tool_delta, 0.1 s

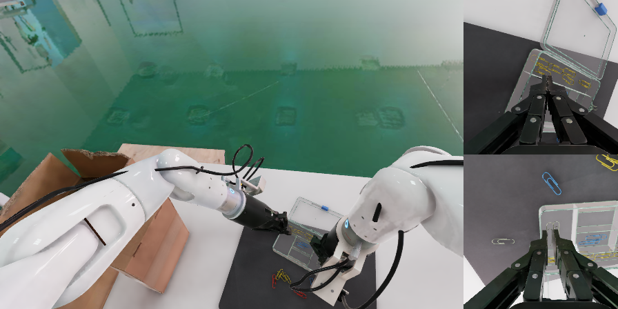R 162 667 183, -4 100 8, -82 -8 57, 7. L 80 677 274, 57 82 4, 82 -57 -4, 0. Camera 713, -9 76 65, 99 12 0

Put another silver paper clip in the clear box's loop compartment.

R494505508498500495493 L498495501502499500500
